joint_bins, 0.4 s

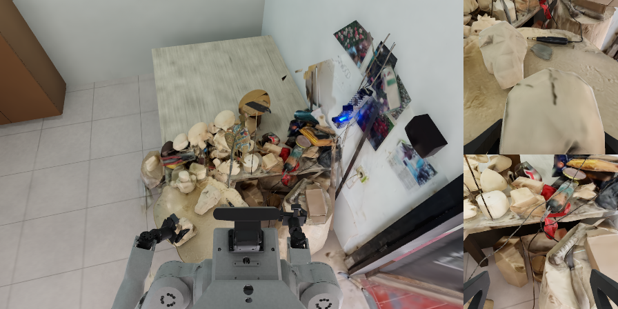R joints 31 -2 -4 125 -5 -27 0, 438 -253 123, 92 -2 -40, -3 -100 -2, 89. L joints -43 33 19 -127 14 22 49, 334 281 153, 53 -66 -54, -77 -64 3, 65. Camera -142 28 1487, 56 2 -83, 1 -100 -1

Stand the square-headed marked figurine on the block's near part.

128 128 128 128 128 128 128 252 129 127 128 128 126 132 130 88
